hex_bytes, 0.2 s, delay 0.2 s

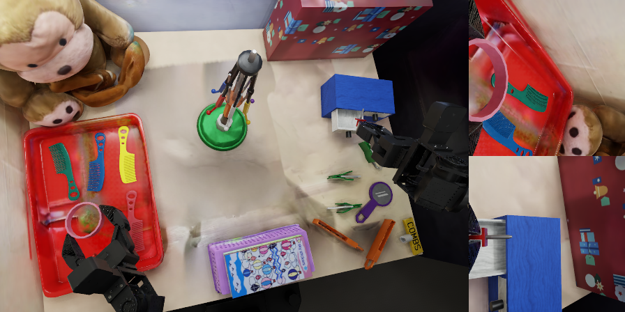R 437 582 204, 2 74 67, 100 0 -3, 5. L -233 661 -32, -63 48 61, 70 0 71, 80. Camera 731, 17 97 18, 99 -17 0

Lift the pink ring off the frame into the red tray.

800800800800800800FFF7A27FC83A7FF7F97FB406
